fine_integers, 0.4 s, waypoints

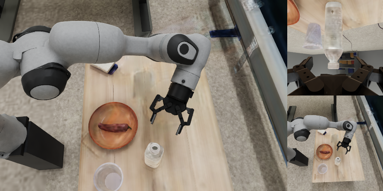R 643 -76 202, -45 -78 -44, 87 -50 0, 85. Camera 558 -309 931, 3 45 -89, 100 -8 -1
64319,-7603,20153,19856,11458,-12422,8498

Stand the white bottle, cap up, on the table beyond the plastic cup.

64396,-7333,20206,19795,11465,-12441,8467
